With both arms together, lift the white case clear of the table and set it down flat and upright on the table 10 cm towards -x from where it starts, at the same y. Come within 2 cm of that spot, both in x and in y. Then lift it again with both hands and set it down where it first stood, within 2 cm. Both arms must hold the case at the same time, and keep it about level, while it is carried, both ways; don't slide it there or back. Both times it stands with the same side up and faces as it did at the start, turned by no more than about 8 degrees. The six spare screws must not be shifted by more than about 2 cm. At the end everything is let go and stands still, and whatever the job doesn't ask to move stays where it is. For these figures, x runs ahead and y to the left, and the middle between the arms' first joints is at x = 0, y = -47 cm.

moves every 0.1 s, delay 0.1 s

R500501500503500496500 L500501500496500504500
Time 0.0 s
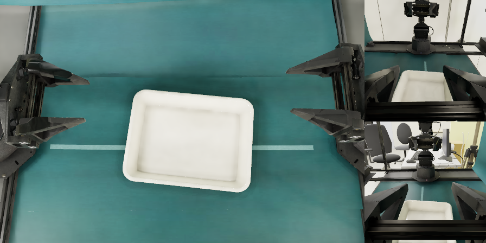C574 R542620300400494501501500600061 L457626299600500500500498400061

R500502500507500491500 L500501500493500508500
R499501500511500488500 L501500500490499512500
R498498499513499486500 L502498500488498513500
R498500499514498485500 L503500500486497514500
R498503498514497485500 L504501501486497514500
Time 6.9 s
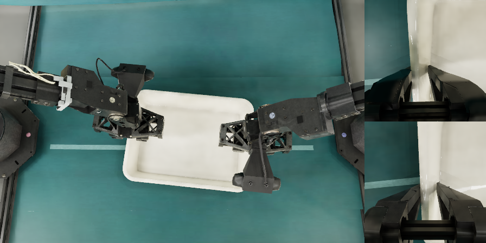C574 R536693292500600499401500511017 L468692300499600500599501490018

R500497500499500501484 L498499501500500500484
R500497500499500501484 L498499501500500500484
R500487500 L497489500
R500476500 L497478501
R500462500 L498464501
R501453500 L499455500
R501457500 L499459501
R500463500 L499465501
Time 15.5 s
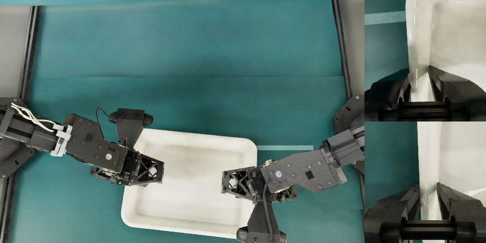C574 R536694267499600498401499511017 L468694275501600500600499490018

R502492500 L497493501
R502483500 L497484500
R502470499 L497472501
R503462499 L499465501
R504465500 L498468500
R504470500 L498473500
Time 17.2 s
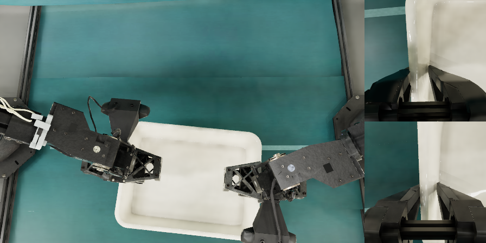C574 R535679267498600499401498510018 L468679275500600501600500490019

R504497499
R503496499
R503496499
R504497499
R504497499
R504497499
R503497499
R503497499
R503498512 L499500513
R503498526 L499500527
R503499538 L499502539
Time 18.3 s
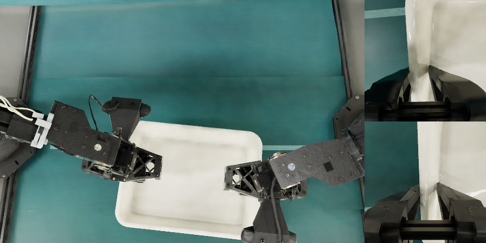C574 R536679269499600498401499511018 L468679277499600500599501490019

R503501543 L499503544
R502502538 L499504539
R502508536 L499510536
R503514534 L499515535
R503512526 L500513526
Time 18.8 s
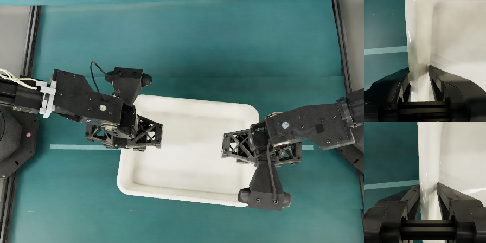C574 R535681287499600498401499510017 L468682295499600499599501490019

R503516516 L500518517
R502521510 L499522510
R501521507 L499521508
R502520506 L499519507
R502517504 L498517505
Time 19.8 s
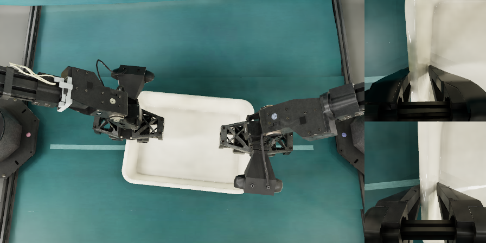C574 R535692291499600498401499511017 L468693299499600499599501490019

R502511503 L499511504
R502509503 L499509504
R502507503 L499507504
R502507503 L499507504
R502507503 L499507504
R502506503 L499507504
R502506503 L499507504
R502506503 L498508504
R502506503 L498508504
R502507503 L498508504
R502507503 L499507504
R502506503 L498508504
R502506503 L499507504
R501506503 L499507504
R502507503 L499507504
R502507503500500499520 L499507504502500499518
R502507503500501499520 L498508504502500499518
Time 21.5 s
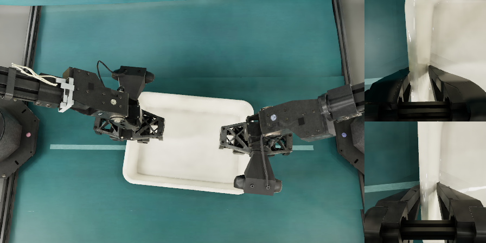C574 R536694291499600498401499510019 L468694299499600499599501490020

R502506504501501499515 L499507504501500499515
R501505503 L502502503
R502505503 L501502503
R502504503 L501502504
R501503503 L502502504
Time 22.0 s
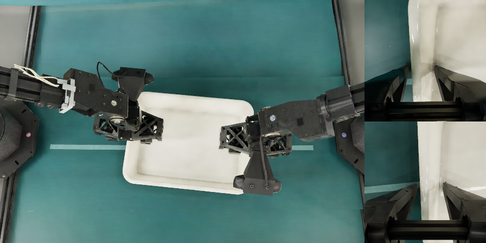C574 R536694291499600499401499511035 L467695299498600499599502490036

R501492503500500499515 L501490503501500499514
R501480503500500499515 L501478504501500499514
R498459503500500501518 L504457504502500497518
R495444503500500503512 L509441504502500495512
R495445502500500503506 L510441503501500495506
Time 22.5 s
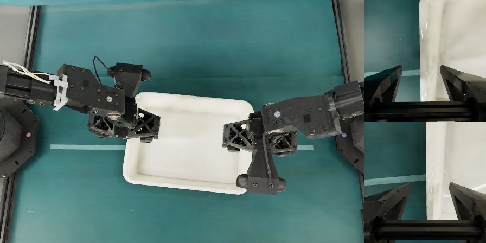C574 R538687291502600498401502511056 L465687299495600499599505490057

R494450503 L509447504501500495500
R495469504 L508467503501500495500
R495485503 L508482503501500496500
R494494503 L509491503501499496500
R494495503 L509494504502500496500
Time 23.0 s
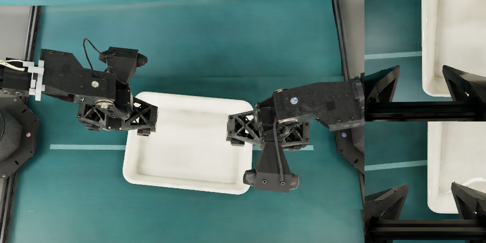C574 R538673291502600498401502510060 L465673299495600499599505490060

R494496503 L509495504502499495500
R494495503 L509495504502500495500
R494495504 L509495503501500495500
R494495503 L508495503501500495500
R494496503 L508495503502499495500
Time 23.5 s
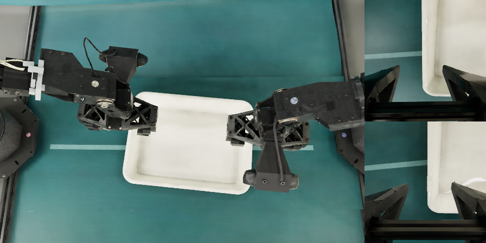C574 R538673291501600498401502510060 L465673299495600499599505489060

R494496503 L508495504502500496500
R494496504 L508495503501500496500
R494496504 L508495504501499495500
R494496504 L509496503502500495500
R494496503 L509495504502500495500
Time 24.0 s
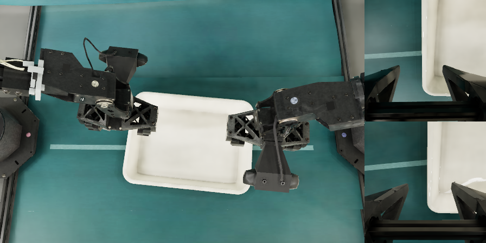C574 R538673291501600498401502510060 L465673299495600499599505490060

R495496503 L508496504501500496500
R494496503 L508495504501500496500
R495496503 L508495503501500496500
R494496503 L508495504502499495500
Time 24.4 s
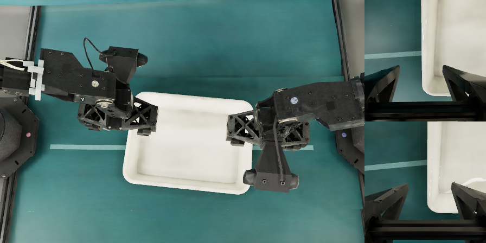C574 R538673291501600498401502510060 L465673299495600499599505489060

R494496503 L509496504502499495500
R494496503 L509495504502500495500
R494496504 L508496504501500496500
R494496503 L508495504501500496500
R495496503 L508496503502499496500
R495496503 L508495503502499495500
R494496503 L508495503501500495500
R494496503 L508496504501500496500
R494496503 L508496504501499496500
done
